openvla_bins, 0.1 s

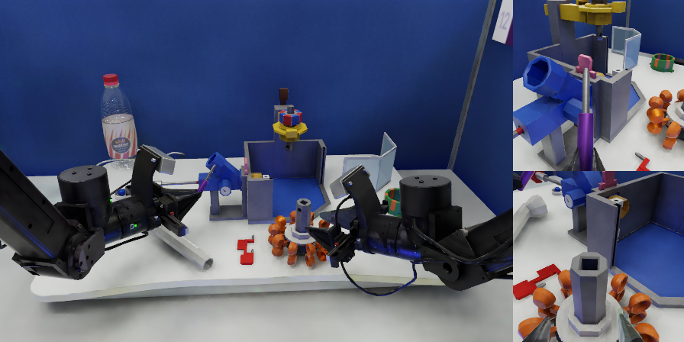R 104 87 663, -74 -6 67, 64 -36 67, 42. L -107 42 688, 74 -25 63, 67 35 -65, 9. Camera 465, 0 -88 -48

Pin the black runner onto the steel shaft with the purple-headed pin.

126 127 130 128 128 128 123 128 128 128 128 128 128 0
